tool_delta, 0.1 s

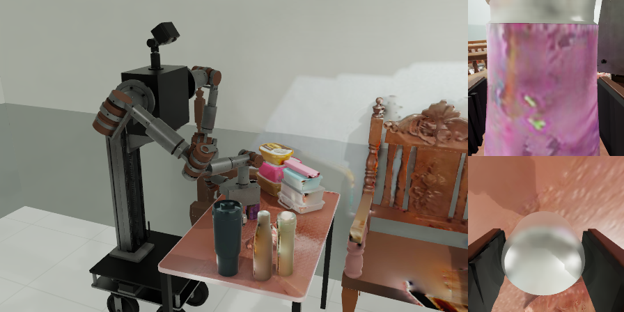R 37 879 1631, -2 100 0, 94 2 35, 43. L 86 820 1747, 75 2 -66, -66 0 -75, 59. Camera 949, 0 34 94, 100 0 0

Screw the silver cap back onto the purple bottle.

R516519390498501500497 L500500500500500500496
